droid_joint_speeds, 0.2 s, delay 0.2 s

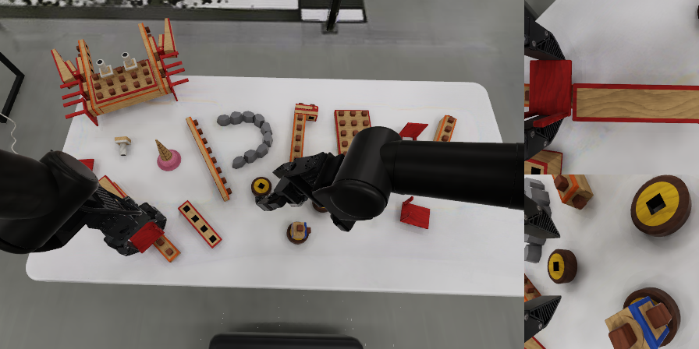R joints -87 -14 115 -81 82 -30 13, 474 77 42, 26 42 -87, -85 52 0, 73. L joints 57 151 -4 -104 -159 7 11, 352 355 21, -2 -2 -100, 74 -67 0, 65. Camera 213 86 740, 39 1 -92, 2 -100 0

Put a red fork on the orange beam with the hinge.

[0.00, 0.00, 0.00, 0.00, 0.00, 0.00, 0.00, 0.29, -0.01, 0.00, 0.00, 0.03, 0.01, 0.04, 0.03, 0.23]
